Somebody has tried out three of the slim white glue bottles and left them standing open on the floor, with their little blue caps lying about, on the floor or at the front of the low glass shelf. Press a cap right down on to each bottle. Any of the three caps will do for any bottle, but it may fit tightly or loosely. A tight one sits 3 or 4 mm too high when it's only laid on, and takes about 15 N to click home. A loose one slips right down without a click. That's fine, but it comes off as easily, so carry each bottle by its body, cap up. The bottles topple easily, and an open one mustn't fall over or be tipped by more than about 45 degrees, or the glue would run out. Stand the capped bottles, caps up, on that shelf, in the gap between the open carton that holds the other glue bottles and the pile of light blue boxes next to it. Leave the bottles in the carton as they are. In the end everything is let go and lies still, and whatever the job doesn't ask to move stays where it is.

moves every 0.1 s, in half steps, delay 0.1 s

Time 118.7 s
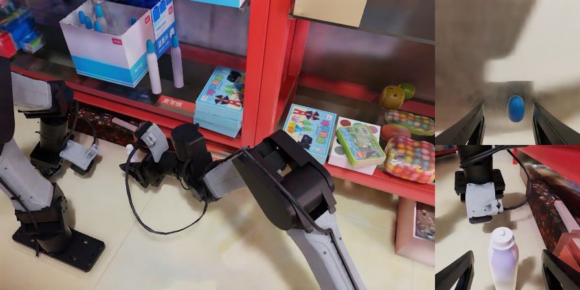C547 R445663388410523538539500592068 L391680392466594503487498401048

L506504495
L506504495
L506504495
L505502496
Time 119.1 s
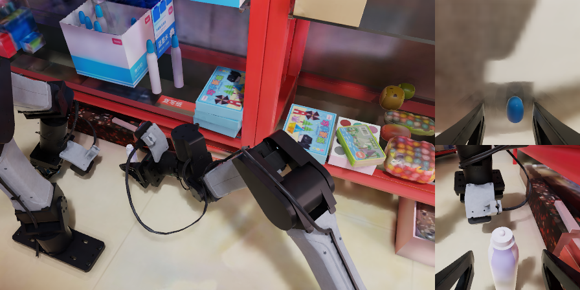C547 R445663388410523538539500592068 L391680392466594503486498401048

L504502499
hold
hold
hold
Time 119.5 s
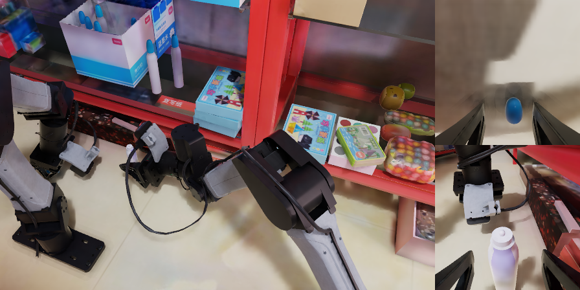C547 R445663388410523538539500592068 L391680392466594504485498401048

hold
R498500497500500500493 L506500495500494500500
R498500494500500500493 L510500490500490500500
R498500494500500500488 L507500490500488500484
R498500494498498501491 L504500492500490500484
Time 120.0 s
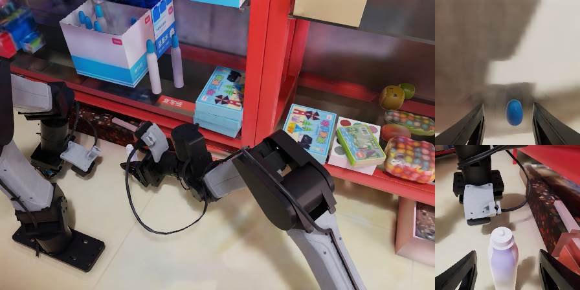C547 R445663388411523538539500592060 L392681392466594504486499401045

R498500494498498501495 L502500493500492500492
R498500494 L501500494
R498500494 L501500494
R498500494 L501500494
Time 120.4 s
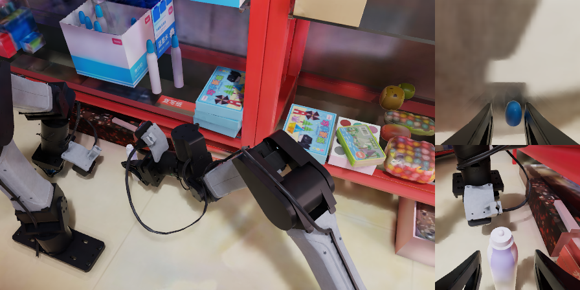C547 R445663388411523538540500592054 L392681392466594504488499401033

R498500494500500500493 L501500494498496501490
R498500494500500500493 L501500494498496501490
R499500496 L501500494500498500495
R498500494 L499500496
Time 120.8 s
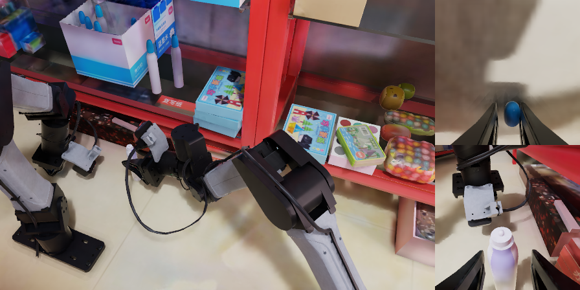C547 R445663388411523538540501592047 L392681391466594503489499401024

R498500494
R498500494
R498500494500498500493 L500498497498498501492
R498500494500498500493 L500498497498498501492
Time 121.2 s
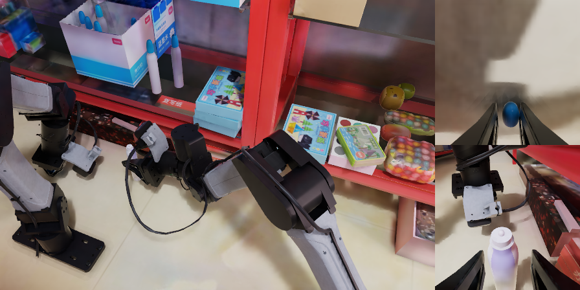C547 R445663388411523538540501592047 L392681391466594503489499401024

R499500496
R499500496
hold
hold
